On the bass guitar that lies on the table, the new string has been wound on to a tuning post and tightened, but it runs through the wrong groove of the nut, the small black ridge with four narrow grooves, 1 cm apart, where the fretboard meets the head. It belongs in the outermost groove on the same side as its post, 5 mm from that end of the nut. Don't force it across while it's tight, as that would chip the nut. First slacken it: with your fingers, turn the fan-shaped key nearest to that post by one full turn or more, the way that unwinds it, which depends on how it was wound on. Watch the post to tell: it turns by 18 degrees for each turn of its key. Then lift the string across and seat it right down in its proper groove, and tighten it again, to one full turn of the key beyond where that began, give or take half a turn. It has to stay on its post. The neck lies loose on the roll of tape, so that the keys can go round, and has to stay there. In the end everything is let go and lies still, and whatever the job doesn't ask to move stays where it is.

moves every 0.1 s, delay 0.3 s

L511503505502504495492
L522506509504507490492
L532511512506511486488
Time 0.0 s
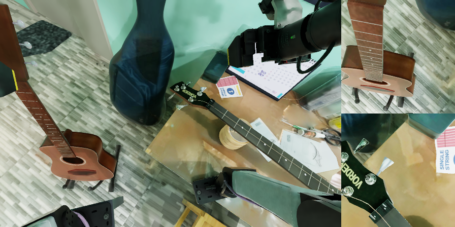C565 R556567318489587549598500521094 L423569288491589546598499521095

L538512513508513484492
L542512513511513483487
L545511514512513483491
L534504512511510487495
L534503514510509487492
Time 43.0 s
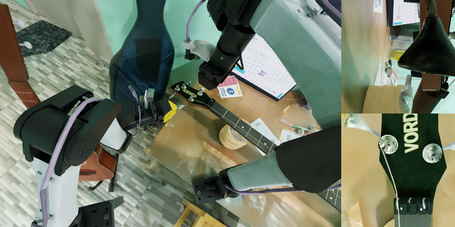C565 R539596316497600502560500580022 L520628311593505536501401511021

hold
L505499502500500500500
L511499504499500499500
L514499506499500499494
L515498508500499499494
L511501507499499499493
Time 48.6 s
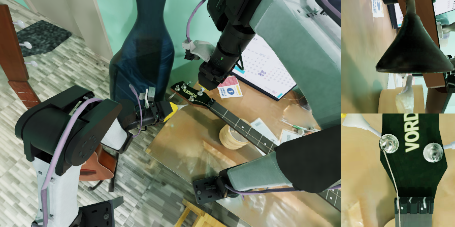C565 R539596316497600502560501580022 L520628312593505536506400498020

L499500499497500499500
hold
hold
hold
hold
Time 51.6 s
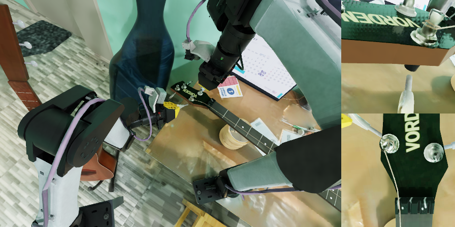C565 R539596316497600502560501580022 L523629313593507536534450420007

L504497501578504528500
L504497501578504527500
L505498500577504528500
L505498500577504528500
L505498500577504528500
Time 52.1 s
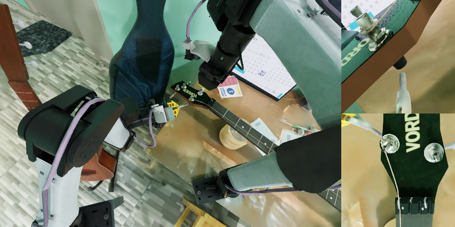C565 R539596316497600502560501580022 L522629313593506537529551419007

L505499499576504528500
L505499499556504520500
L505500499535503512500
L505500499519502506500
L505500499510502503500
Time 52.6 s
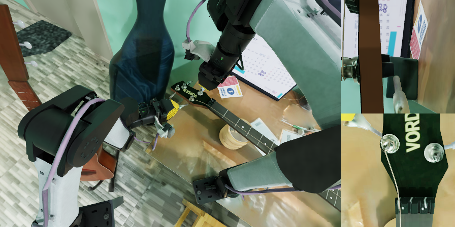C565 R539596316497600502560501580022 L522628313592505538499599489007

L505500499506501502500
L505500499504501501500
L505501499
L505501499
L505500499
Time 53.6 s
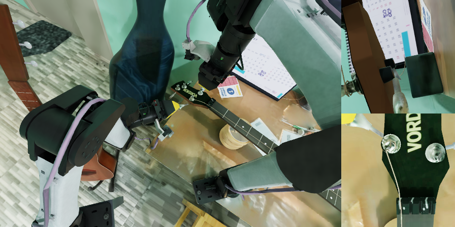C565 R539596316497600502560501580022 L523628313592505538490599514007

L485505496496499501500
L479503494489497502509
L473501492482495504508
L468491492478493504512
L465484491476492504508
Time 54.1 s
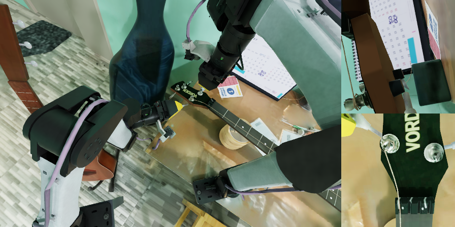C565 R539596316497600502560501580022 L525627312593503536491598516022

L462484490473492505512
L461490487469492506508
L464492485467492507505
L467495482465493507500
L472501481463493507500
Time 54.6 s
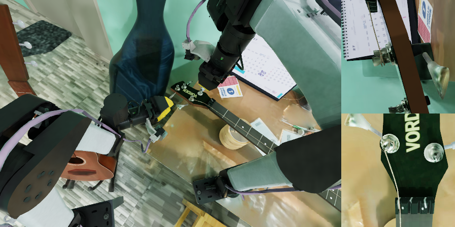C565 R539596316497600502560501580022 L514619309590513542487599497042

L476504483462493507500
L483509487469494505500
L487513488477496504500
L489517489483496503500
L490512493488497502500
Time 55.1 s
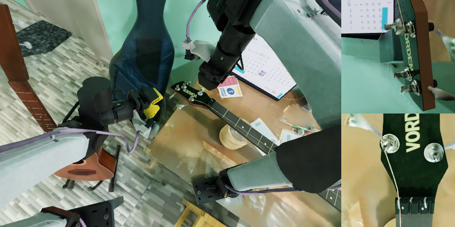C565 R539596316497600502560501580022 L505610307585528543483594472045

L491506496492497501500
L492503498494497501500
L493500499497497500500
L496498499
L498499499
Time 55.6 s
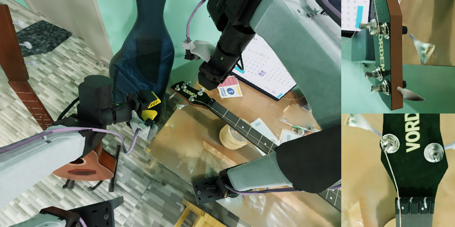C565 R539596316497600502560501580022 L503613304583539539481587455045

hold
L499503499
L500503499
L500503499
L500503499
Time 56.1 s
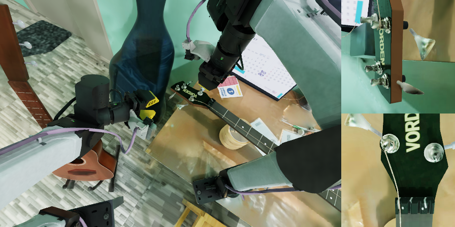C565 R539596316497600502560501580022 L502612304583539540482587453045

hold
hold
hold
hold
hold
hold
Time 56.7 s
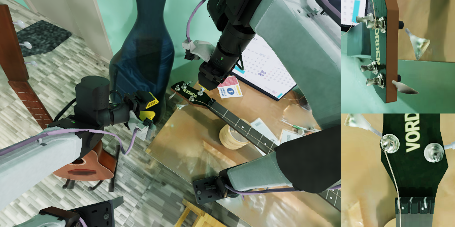C565 R539596316497600502560501580022 L502613304582540540482586452045

hold
hold
hold
hold
hold
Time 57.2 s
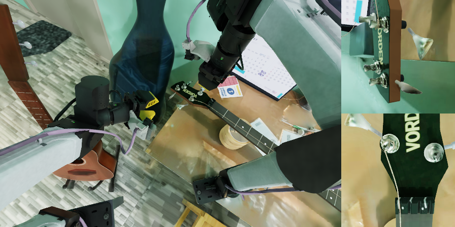C565 R539596316497600502560501580022 L502613304583539541482587453045

hold
hold
hold
hold
hold
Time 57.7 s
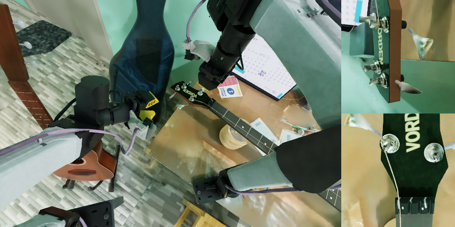C565 R539596316497600502560501580022 L502613304583539541482587453045

hold
hold
hold
hold
hold
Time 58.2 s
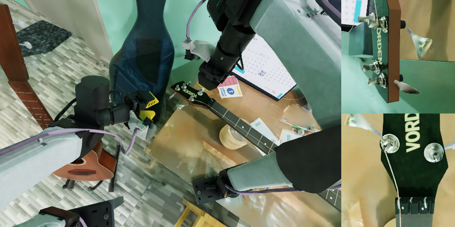C565 R539596316497600502560501580022 L502613304583539541482586453045

done
